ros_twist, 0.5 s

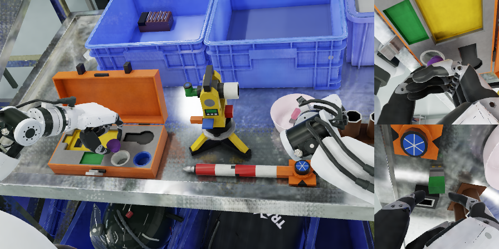R 521 -283 70, 4 -36 -93, 100 9 0, 30, tips 14 99 191, 12 159 201, -3 112 149, -21 118 147, -39 122 154. L 541 180 72, -22 -43 -88, 89 -45 -1, 30, tips 74 108 181, 67 164 186, 66 116 142, 83 113 134, 100 129 128. Camera 3 -176 721, 66 21 -72, 10 -98 -19

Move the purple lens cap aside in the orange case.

right_twist: {linear: {x: 0.000, y: 0.000, z: 0.000}, angular: {x: 0.00, y: 0.00, z: 0.00}}
right_gripper: {position: 0.037}
right_thumb: {thumb_x: 0.000, thumb_y: 0.000, thumb_z: 0.000}
right_index: {index_x: 0.000, index_y: 0.000, index_z: 0.000}
right_middle: {middle_x: 0.000, middle_y: 0.000, middle_z: 0.000}
right_ring: {ring_x: 0.000, ring_y: 0.000, ring_z: 0.000}
right_little: {little_x: 0.000, little_y: 0.000, little_z: 0.000}
left_twist: {linear: {x: 0.022, y: -0.130, z: -0.016}, angular: {x: 0.00, y: 0.00, z: -0.09}}
left_gripper: {position: 0.000}
left_thumb: {thumb_x: 0.000, thumb_y: 0.000, thumb_z: 0.000}
left_index: {index_x: 0.000, index_y: 0.000, index_z: 0.000}
left_middle: {middle_x: 0.000, middle_y: 0.000, middle_z: 0.000}
left_ring: {ring_x: 0.000, ring_y: 0.000, ring_z: 0.000}
left_little: {little_x: 0.000, little_y: 0.000, little_z: 0.000}
